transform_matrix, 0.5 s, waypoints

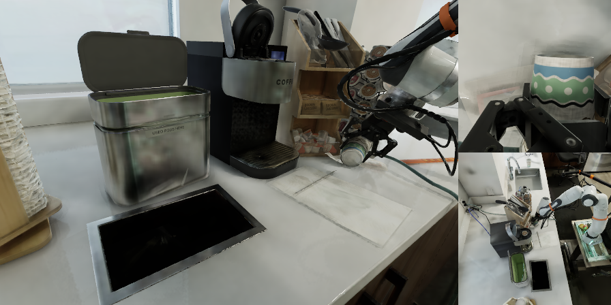R 598 -218 29, 36 18 -92, 81 43 40, 71. Camera 277 486 319, 74 -53 -41, -57 -82 5
matrix: -0.470 0.807 0.358 0.598 0.883 0.432 0.185 -0.218 -0.005 0.402 -0.915 0.029; gripper: 0.071

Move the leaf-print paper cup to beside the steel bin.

matrix: -0.470 0.803 0.366 0.598 0.883 0.433 0.183 -0.220 -0.011 0.409 -0.912 0.029; gripper: 0.076
